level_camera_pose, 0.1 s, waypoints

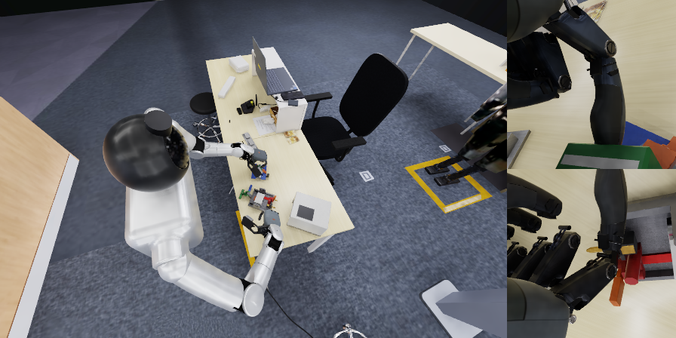R 34 1010 334, -34 94 2, 6 0 100, 38, tips 22 90 51, 6 152 133, -22 87 78, -43 102 82, -63 120 75. L 43 1018 693, 1 100 -7, -97 -1 -23, 18, tips 20 -60 63, 14 -129 133, -18 -101 59, -38 -117 63, -56 -130 67. Camera 1081, 0 83 56, 100 0 0
R509753334466594502506500600038t500500500i500500500m500500500r500500500l500500500 L511755423501600493403499477018t500500500i500500500m500500500r500500500l500500500

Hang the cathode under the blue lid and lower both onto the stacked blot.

R508753334467594502507500600040t500501499i500499500 L512746418502600493403501477000
